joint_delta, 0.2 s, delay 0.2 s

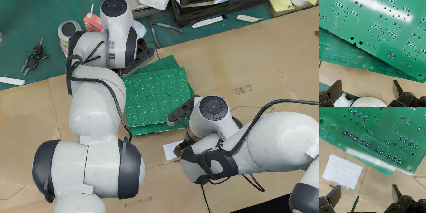R joints 46 13 -15 -151 17 166 -8, 386 -90 28, 5 4 -100, 38 -92 -2, 88. L joints -22 52 3 -75 -4 127 140, 701 38 48, 0 -3 -100, -37 93 -3, 88. Camera 81 108 1266, 35 -10 -93, -28 -96 0

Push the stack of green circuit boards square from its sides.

R630551434578473467809500 L484602463662549425640500
